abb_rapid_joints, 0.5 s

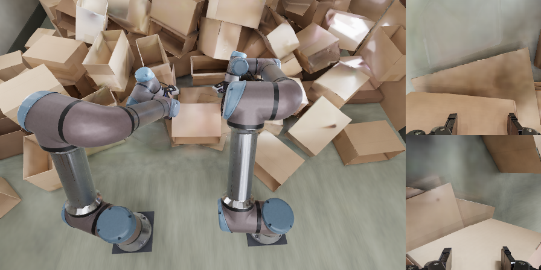R joints 84 -50 77 -82 -78 -93, 577 -152 170, -53 27 -81, -83 3 56, 60. L joints 68 -66 107 -138 -103 71, 588 130 173, 3 -25 -97, 100 -3 4, 60. Camera -133 -23 1119, 52 -1 -86, -5 -100 -1
T_ROB_R: MoveAbsJ [83.8,-50.3,76.5,-81.8,-78.0,-92.7], vmax, fine, tool0;
T_ROB_R: g_MoveTo 59.8;
T_ROB_L: MoveAbsJ [68.4,-65.7,106.9,-138.5,-102.6,70.7], vmax, fine, tool0;
T_ROB_L: g_MoveTo 60.4;

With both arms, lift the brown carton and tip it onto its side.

T_ROB_R: MoveAbsJ [82.7,-44.2,70.7,-73.7,-77.6,-91.8], vmax, fine, tool0;
T_ROB_R: g_MoveTo 60.3;
T_ROB_L: MoveAbsJ [68.8,-60.1,99.0,-127.7,-105.6,72.9], vmax, fine, tool0;
T_ROB_L: g_MoveTo 60.0;
